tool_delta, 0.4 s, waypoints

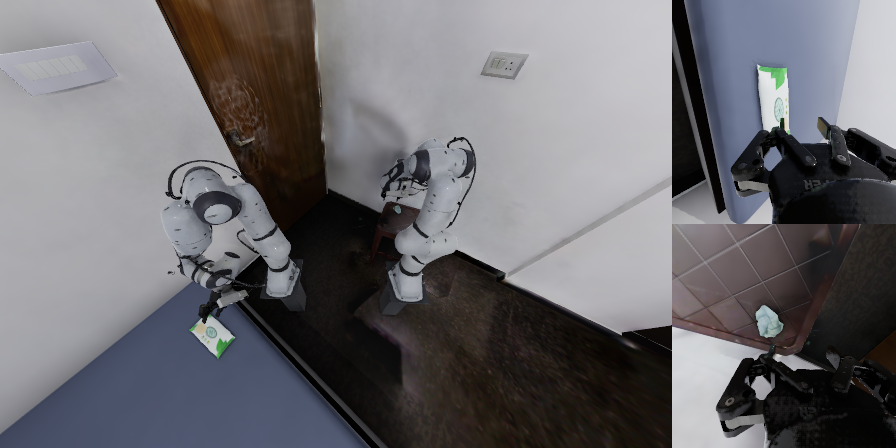R 371 966 972, 1 100 9, -99 -1 13, 88. L -621 977 205, -40 67 -63, -36 -74 -56, 61. Camera 1114, -2 79 62, 100 2 0

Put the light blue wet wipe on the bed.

R531436522498500476499 L500500500500500500501
